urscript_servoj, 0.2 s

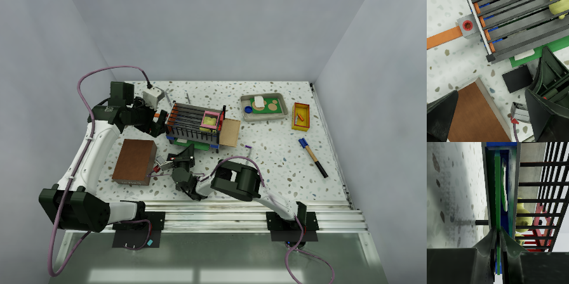R joints 73 143 77 67 69 -89, 305 109 74, 100 6 -2, 3 -2 100, 4. L joints -4 77 74 -50 18 22, 322 239 215, 54 -35 -76, -54 -84 0, 84. Camera -113 11 860, 49 0 -87, 0 -100 0
servoj([1.2742, 2.4955, 1.3383, 1.1627, 1.1968, -1.5452]) # right
rq_move(242) # right
servoj([-0.0779, 1.3453, 1.3002, -0.8800, 0.3206, 0.3766]) # left
rq_move(7) # left

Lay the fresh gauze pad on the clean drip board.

servoj([1.2742, 2.4955, 1.3383, 1.1615, 1.1973, -1.5452]) # right
rq_move(151) # right
rq_move(5) # left
